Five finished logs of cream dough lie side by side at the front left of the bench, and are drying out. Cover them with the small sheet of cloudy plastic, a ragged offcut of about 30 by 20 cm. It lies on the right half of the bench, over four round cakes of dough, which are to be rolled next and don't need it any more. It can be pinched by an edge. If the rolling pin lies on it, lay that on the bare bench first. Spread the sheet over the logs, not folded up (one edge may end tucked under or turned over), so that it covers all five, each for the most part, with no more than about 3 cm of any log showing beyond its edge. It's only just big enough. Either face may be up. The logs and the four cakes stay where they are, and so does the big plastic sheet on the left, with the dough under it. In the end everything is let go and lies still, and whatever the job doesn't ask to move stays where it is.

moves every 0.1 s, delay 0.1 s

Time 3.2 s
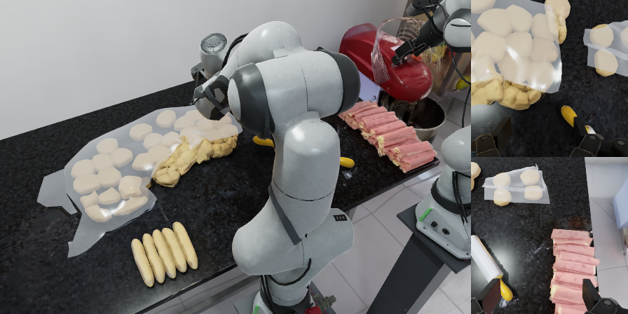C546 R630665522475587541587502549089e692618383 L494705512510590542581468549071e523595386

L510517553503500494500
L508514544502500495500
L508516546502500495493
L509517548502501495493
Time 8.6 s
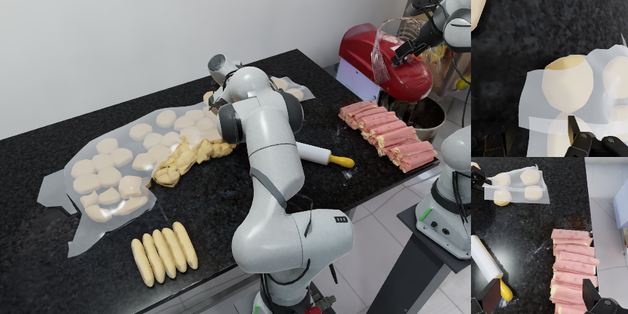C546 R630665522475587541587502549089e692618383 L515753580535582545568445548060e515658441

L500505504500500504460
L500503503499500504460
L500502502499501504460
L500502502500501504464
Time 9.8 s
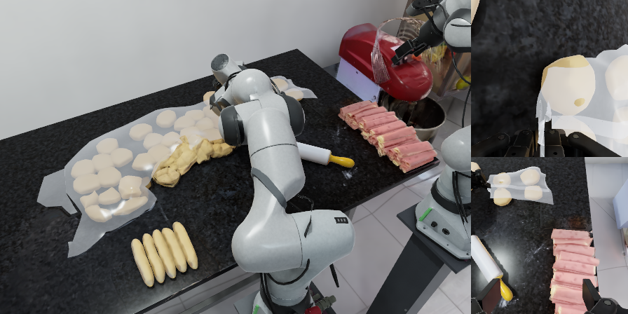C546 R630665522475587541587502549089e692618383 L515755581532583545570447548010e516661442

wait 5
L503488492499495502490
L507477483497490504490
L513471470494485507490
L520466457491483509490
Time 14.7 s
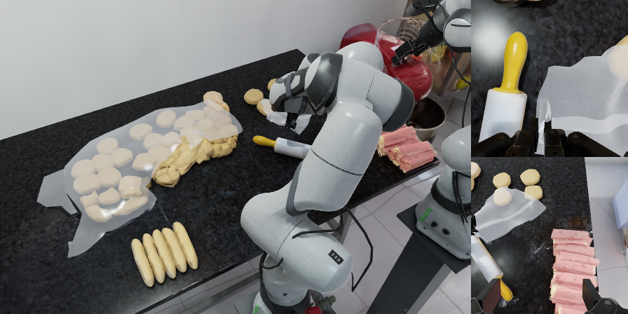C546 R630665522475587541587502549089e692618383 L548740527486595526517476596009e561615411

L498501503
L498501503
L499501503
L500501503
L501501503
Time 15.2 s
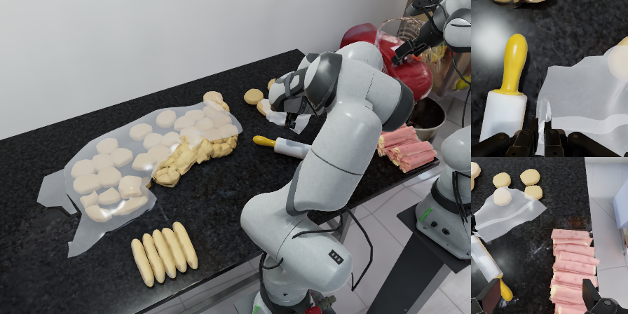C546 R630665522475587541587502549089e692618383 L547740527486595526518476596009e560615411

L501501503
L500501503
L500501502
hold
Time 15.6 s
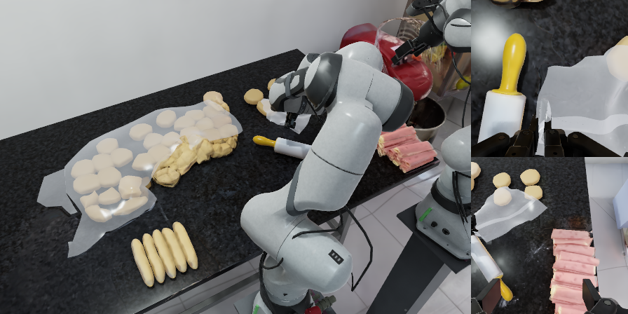C546 R630665522475587541587502549089e692618383 L547740528486595527518476595009e560615412

hold
hold
hold
hold
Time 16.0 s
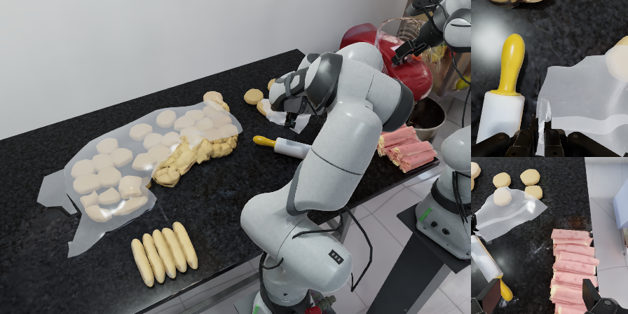C546 R630665522475587541587502549089e692618383 L547740528486595527518476595009e561616412

hold
L504496485500499499491
L508492471500498498491
L511489462500498497491
L509489450500499496491
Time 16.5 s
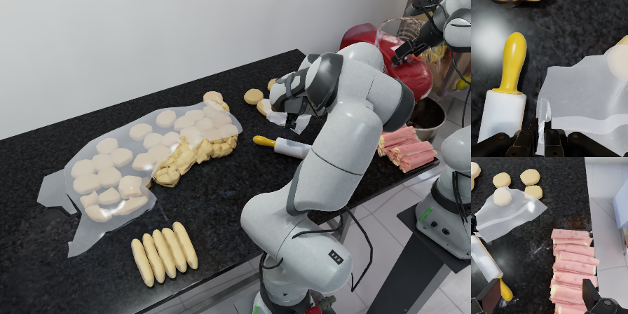C546 R630665522475587541587502549089e692618383 L548740527486595527518476595009e561615411

L506490441500500495491
L502492440500500495491
L495496438500503494491
L490500438500505494491
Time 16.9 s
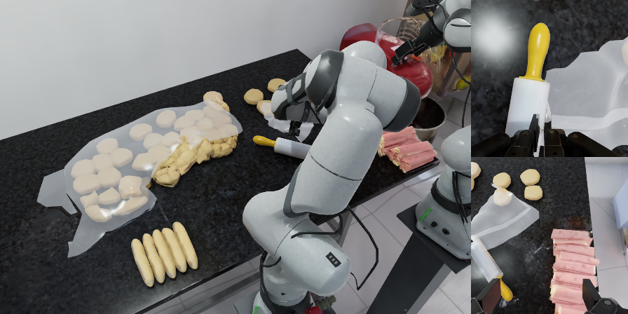C546 R630665522475587541587502549089e692618383 L550739516488596527517475595009e559609404

L488502441500507494491
L484503443499511493491
L481503445499513493491
L480502450499513493491
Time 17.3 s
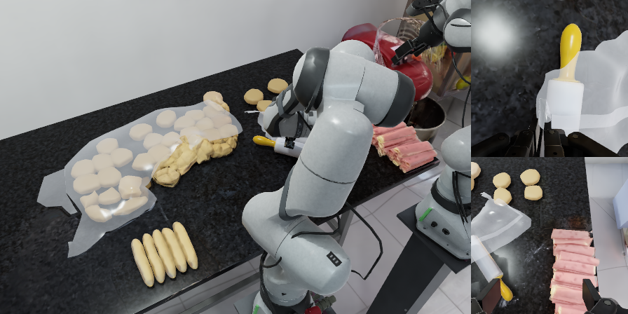C546 R630665522475587541587502549089e692618383 L545742503493596527523475594009e551603399

L476499452499515493491
L474499450498517494491
L474500452498517495491
L472500451498516496491
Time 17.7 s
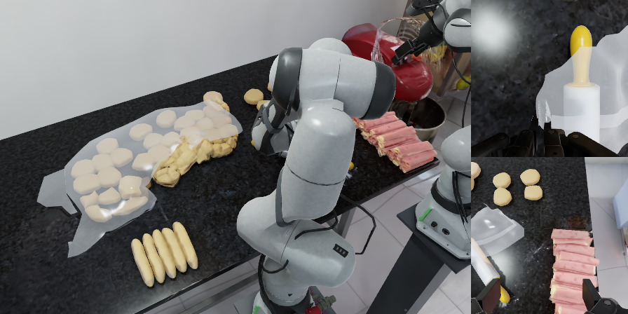C546 R630665522475587541587502549089e692618383 L537742493502596527535474590009e541599396

L471500451498515497491
L474499454498514497491
L474499453498513497491
L475499452498512497491
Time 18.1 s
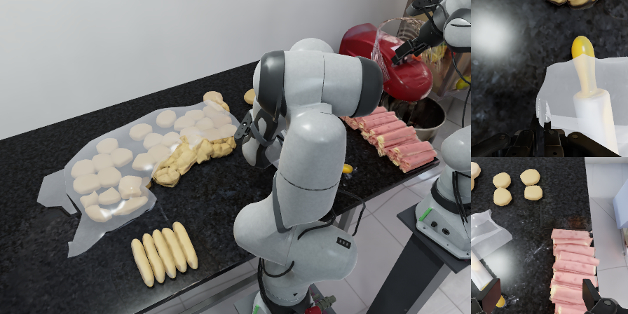C546 R630665522475587541587502549089e692618383 L526743484507596526547474584009e534597392

L478498454498511497491
L478497454499511497491
L476496454499510496491
L478496457499509496491
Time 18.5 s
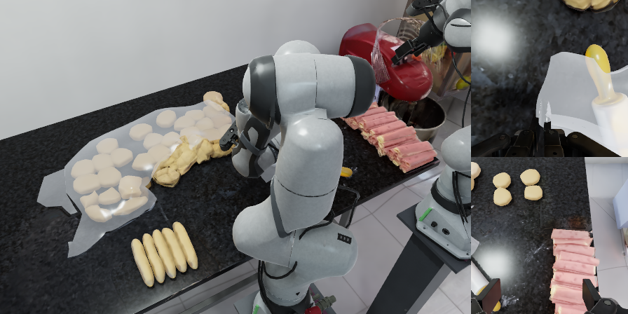C546 R630665522475587541587502549089e692618383 L515744474509597523556476579009e529595387

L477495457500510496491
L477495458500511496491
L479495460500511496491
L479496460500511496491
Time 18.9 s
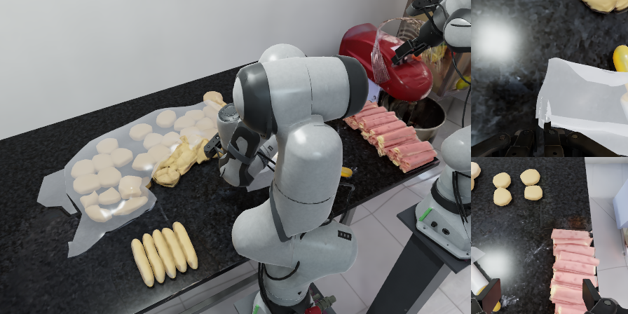C546 R630665522475587541587502549089e692618383 L505744465511597522563476574009e525593382

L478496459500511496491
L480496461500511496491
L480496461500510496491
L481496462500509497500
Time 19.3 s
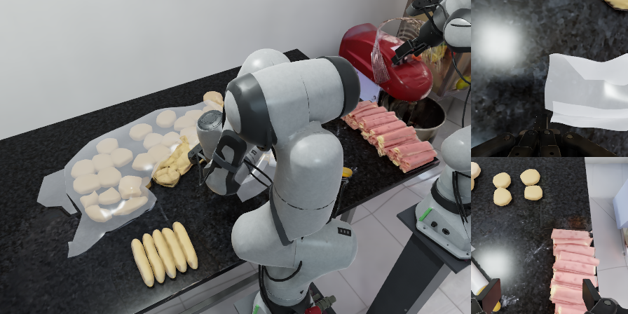C546 R630665522475587541587502549089e692618383 L494744455513597520570476568000e522593377

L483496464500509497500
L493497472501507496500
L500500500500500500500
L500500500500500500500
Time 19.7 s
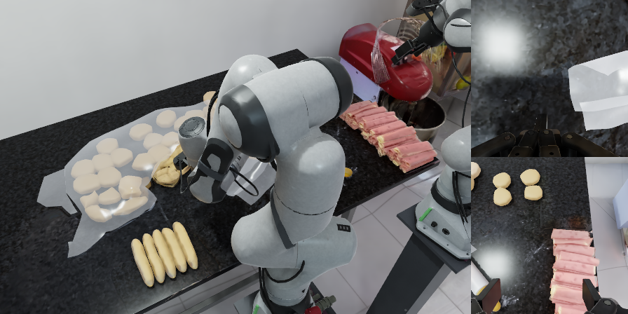C546 R630665522475587541587502549089e692618383 L485743448514597519573477564000e519592373

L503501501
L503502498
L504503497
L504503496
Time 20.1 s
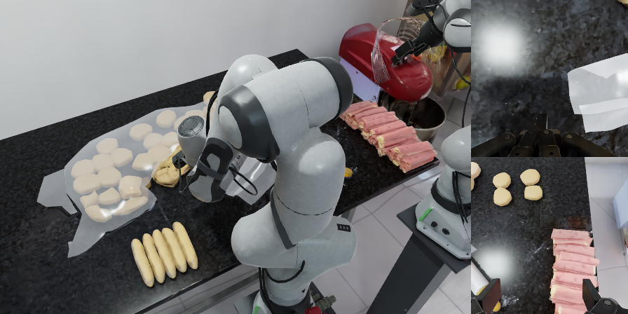C546 R630665522475588541587502549089e692618384 L484742449514597520574477563000e519592373

L504503496
R488508495499496499500 L504503496
R476516491498493497500 L504503496
R465524487497489496500 L504503497
R471520490498491497500 L504502497
R469521490498491498500 L503502498
R467521489498490498500 L502501498
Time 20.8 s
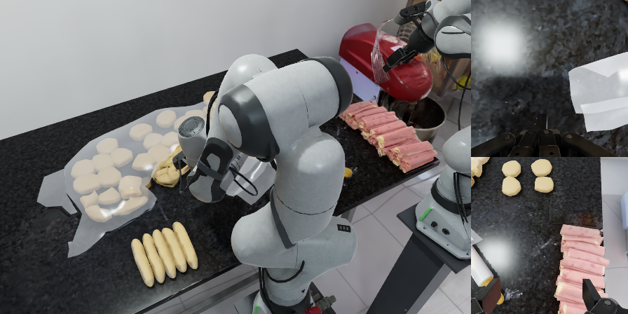C546 R623670518475590537583500556089e694616387 L485743448514597519574477564000e519592373

R461524487498488497500
R469519490498491498500
R468520490498490498500
R467521490498490498500
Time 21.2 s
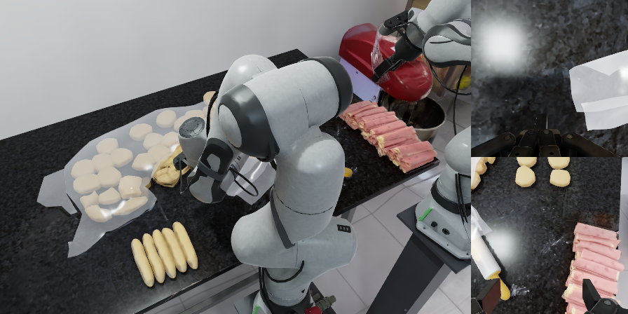C546 R614676515475591532577499563089e695612392 L485744448514597519574477564000e519592373

R461524487498488498500
R469519490498490498500
R468521490498490498500
R467522490497489498500
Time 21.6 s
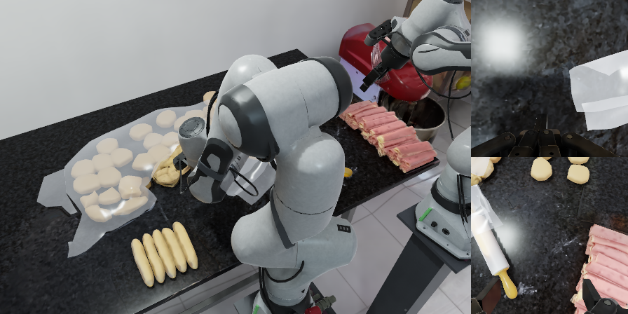C546 R605683511475593528571498570089e694607398 L485744448514597519574477564000e519592373

R461524488497488497500
R469518491497490498500
R467518491497490498500
R465518491497489498500
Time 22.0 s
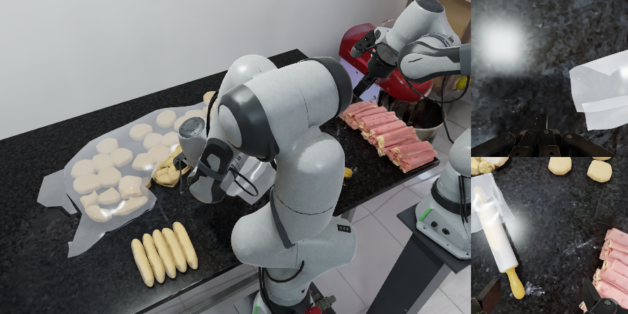C546 R596689507476594523564497577089e691603406 L485744448514597519574477564000e519592373

R459521489497488497500
R467516492498490498500
R465517492497490497500
R463519491497489497500
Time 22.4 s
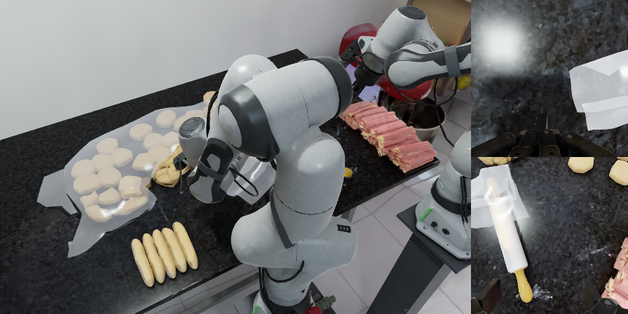C546 R588696504477595519556497583089e686598413 L485744448514597519574477564000e519592373

R458521489496488497500
R466517492497490498500
R465518492497490498500
R463520492497489497500
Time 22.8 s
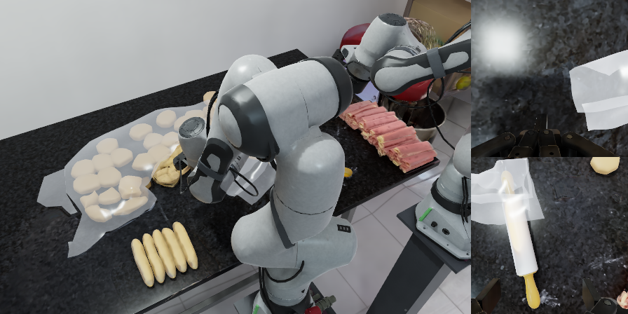C546 R579701500479597515547497588089e679594421 L485744448514597519574477564000e519592373

R460521490496489497500
R465517492497491498500
R468516493497492498500
R472513495497492499500
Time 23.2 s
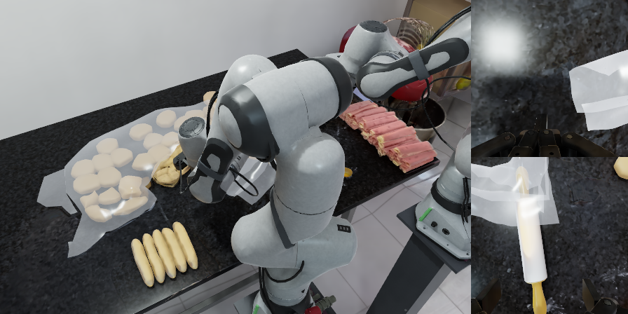C546 R570707497481598511539497592089e671592429 L485743448514597519574477564000e519592373

R474511495497493499500
R476509495498494500500
R479508496498494500500
R482506496498495500500
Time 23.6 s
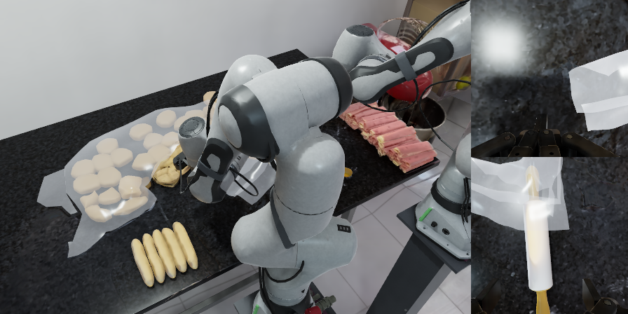C546 R565711495483598508533498594089e664591433 L485743448514597519574477564000e519592373

R484505496498496500500
R485504497499496501500
R485504496499496501500
R485504496499496501500
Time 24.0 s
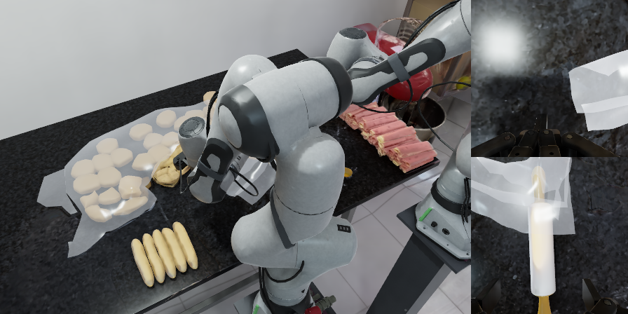C546 R562713494484599506530499595089e661591436 L485743448514597519574477564000e519592373

R488502497499497501500
R490500498
R492499499
R493498499
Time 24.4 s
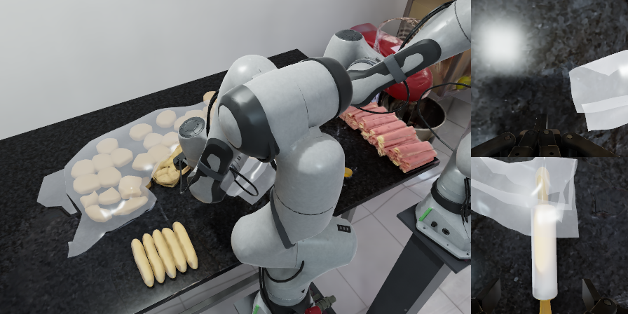C546 R560714493484599506528499596089e659591437 L485743448514597519574477564000e519592373

R494498499
R495498499
R497499500
hold
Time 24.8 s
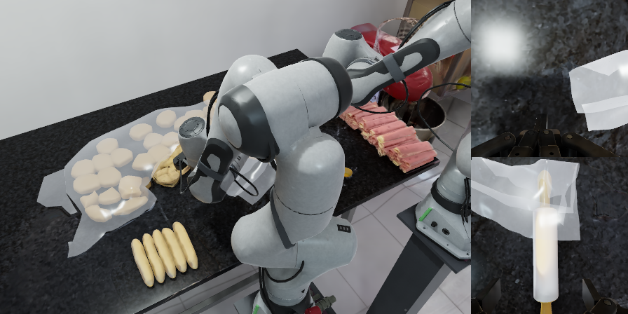C546 R559714493483598505527499596089e658591437 L485743448514597519574477564000e519592373

hold
hold
hold
hold
L509504507502493497540
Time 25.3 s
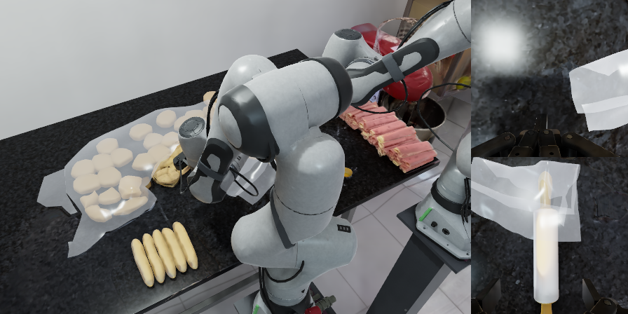C546 R558714493483598505527500596089e658591437 L485743448514597519574477564000e519592373

L518508514505487494540
L526513519507483492540
L528517521506482492540
L526521521505482493535
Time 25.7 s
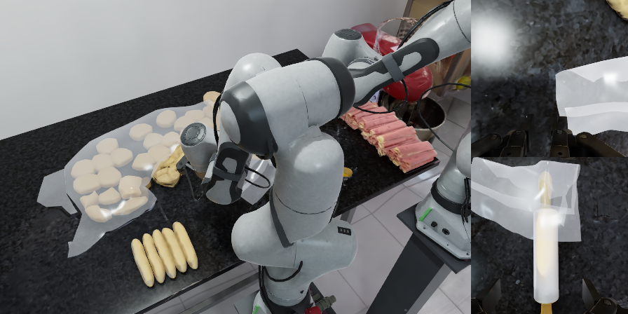C546 R558714493483598505527500596089e658591437 L491744452519594529560466572027e520592375

L523521524505482493526
L518522526504485495516
L515524526503487496506
L508520522502493497500
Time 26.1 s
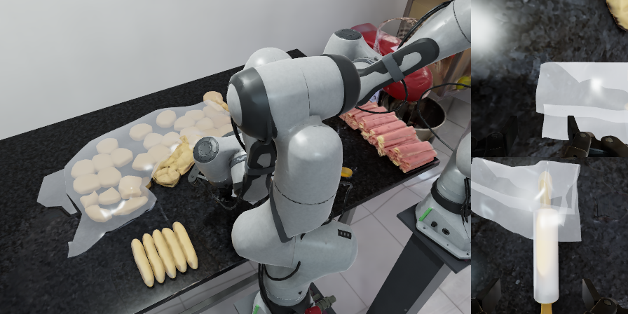C546 R558714493483598505527500596089e658591437 L500748456520590538541457580058e523594383

L505522520501497499500
L502522519
L501520518
L502520517500502500495
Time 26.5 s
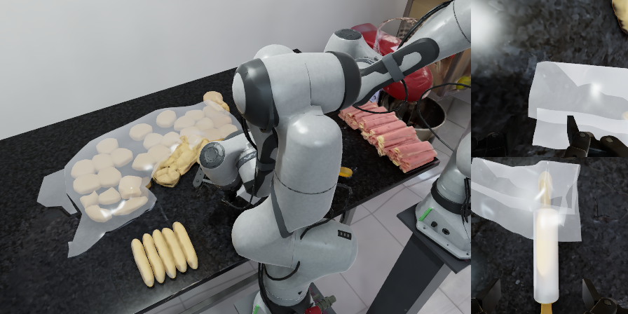C546 R558714493483598505527500596089e658591437 L502752459519589541535455582058e525596390

L502519516500502500495
L502518515
L502518514
L501515513
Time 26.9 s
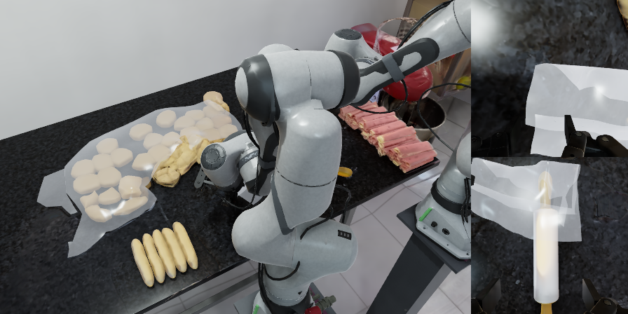C546 R558714493483598505527500596089e658591437 L503756461519589541535455582052e526598395

L501514512500503500473
L500513511500503500473
L501513511501502500460
L501513510501502500461
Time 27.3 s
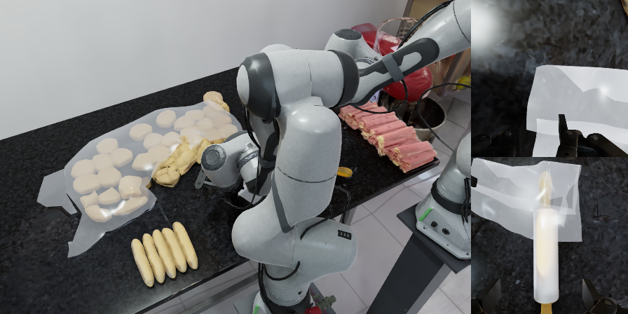C546 R558714493483598505527500596089e658591437 L503758461519590540536456582034e527599398

L501511510501502500471
L500510510501502500482
L500508510501502500488
L500507510501502500490
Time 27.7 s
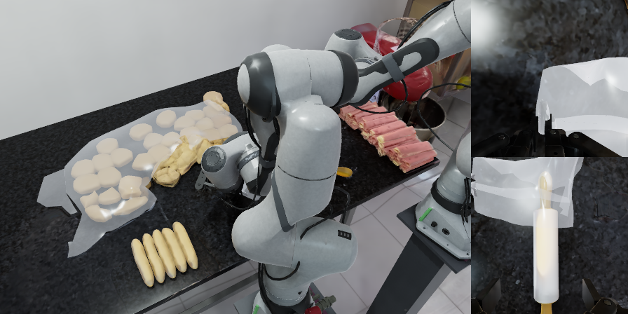C546 R558714493483598505527500596089e658591437 L503759461519590540536456582010e527600400

L501507509501502500490
L501507509501502500490
L500507508
L499506505
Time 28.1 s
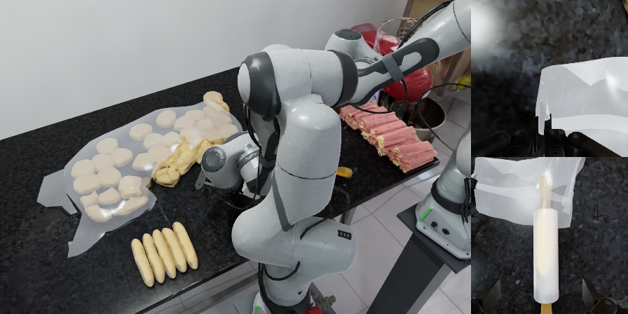C546 R558714493483598505527500596089e658591437 L503760463520589541536455581010e528600401

L499504503
hold
L500502498
L500502497
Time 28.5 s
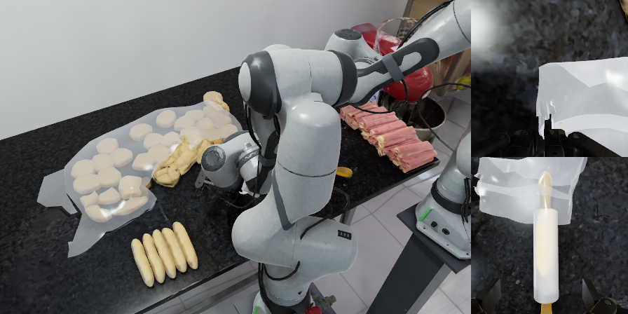C546 R558714493483598505527500596089e658591437 L503760464520589541537455581009e528601402

L500502497
L500502497
L500502497
L500502497
L500502497
L500502497
L499494494497501501491
L497485491494503502491
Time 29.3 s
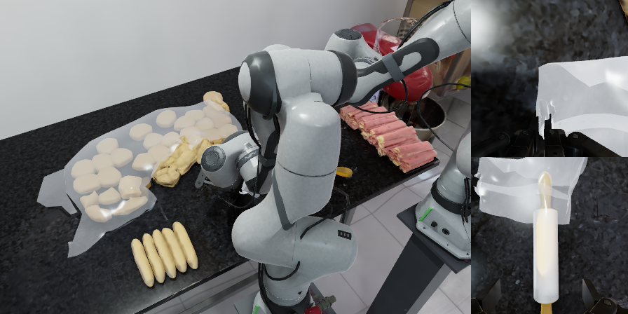C546 R558714493483598505527500596089e658591437 L503760464520589541537454581009e528601402

L495479486492504503491
L493473482492504504491
L493470478494505504491
L493468475495505504491
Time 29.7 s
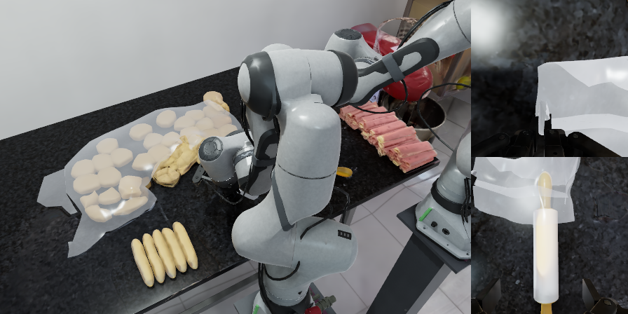C546 R558714493483598505527500596089e658591437 L501759462519593532543463582009e527600400

L494470477497504503491
L496474481499503502491
L498477485
L499480487500501501491
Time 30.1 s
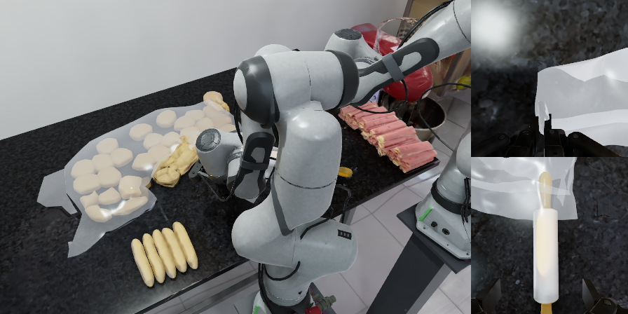C546 R558714493483598505527500596089e658591437 L498754457518595526549469581009e525597393

L499482488500501501491
L499482489500501501491
L499484492
L500485494
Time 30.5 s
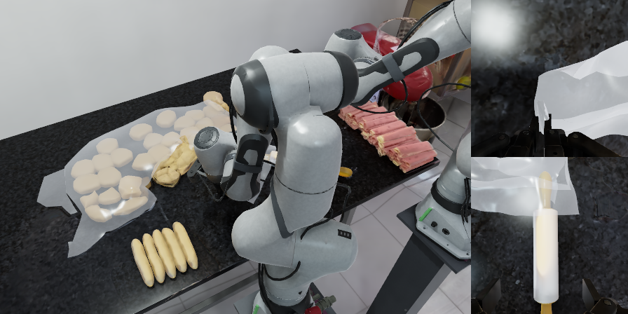C546 R558714493483598505527500596089e658591437 L497753454518596523552471581009e524595389

L501487496
L502488497
L502488498
L502488498
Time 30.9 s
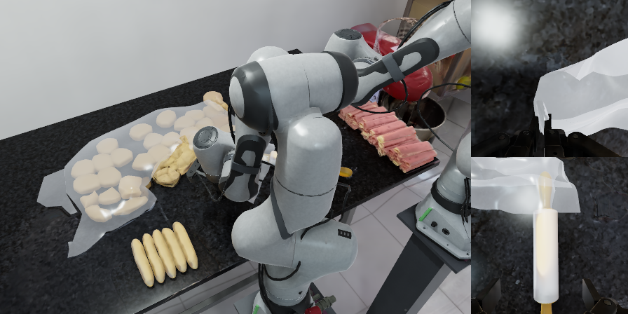C546 R558714493483598505527500596089e658591437 L497752453518596523552471581009e524595387

L502489499
L502490500
L502493501
L502496501
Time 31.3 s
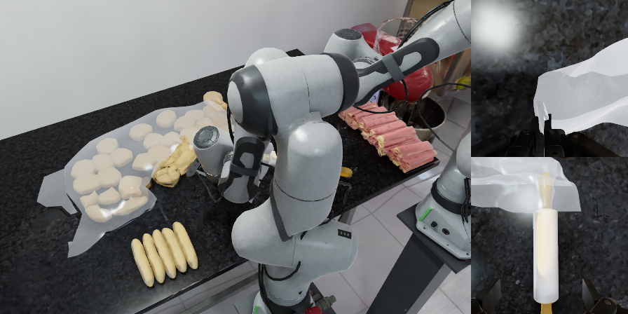C546 R558714493483598505527500596089e658591437 L497750452517595524551470581009e523594383

L501500501
L501502501
L500503501
L499503501
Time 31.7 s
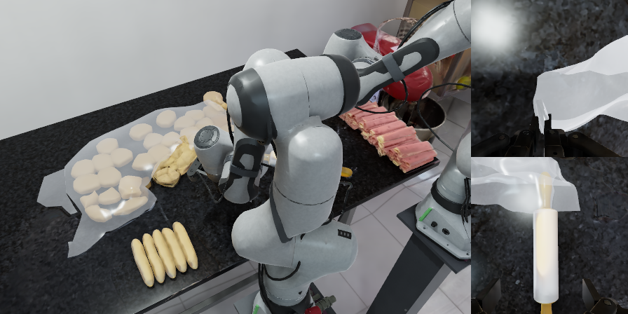C546 R558714493483598505527500596089e658591437 L498748452518595525551469580009e523593381

L498503501
L498503501
L498503501
L498503501
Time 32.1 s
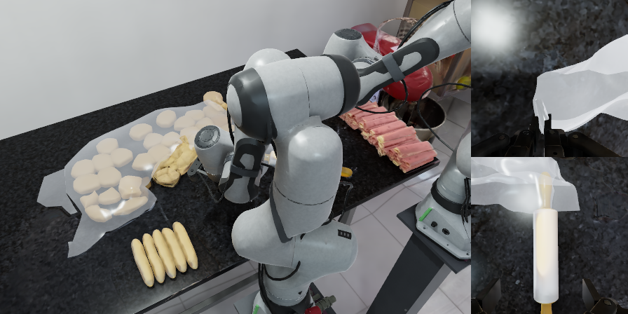C546 R558714493483598505527500596089e658591437 L498748452518595525551469580009e523593381

L498502501
L498501502
L498501503
L499500503
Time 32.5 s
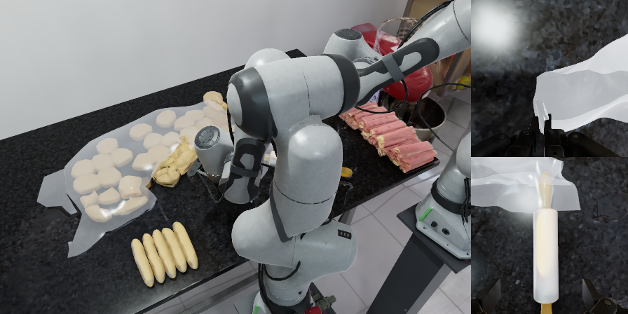C546 R558714493483598505527500596089e658591437 L497749452517595525551470580009e523594382

L499500502
hold
hold
hold
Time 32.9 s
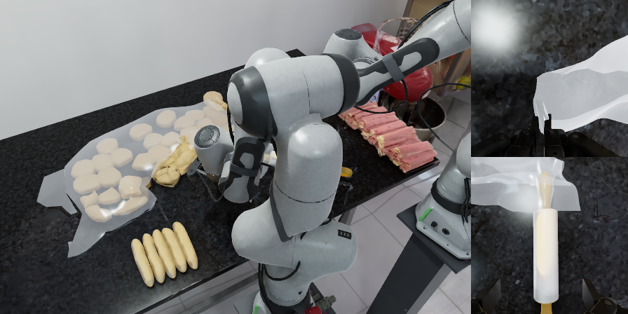C546 R559714493483598505527500596089e658591438 L497749453517595525551470581009e523594383

hold
R498515500499500497500
R497530500498500495500
R495540501498500493500
R492549503498499492500
R488553505498499491500
R485550506498500492500
